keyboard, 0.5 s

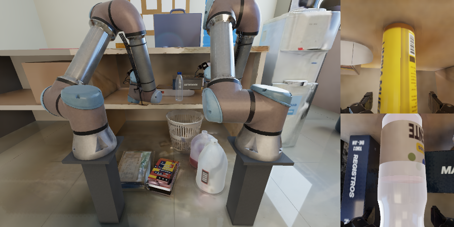R 294 167 1155, 20 19 96, -98 0 20, 88. L -241 216 1148, -14 30 94, -99 1 -15, 87. Camera 333, 0 38 92, 100 1 0

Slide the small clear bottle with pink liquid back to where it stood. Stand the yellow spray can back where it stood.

R> d1 w7 x4 L> a1 f1 w8 x4
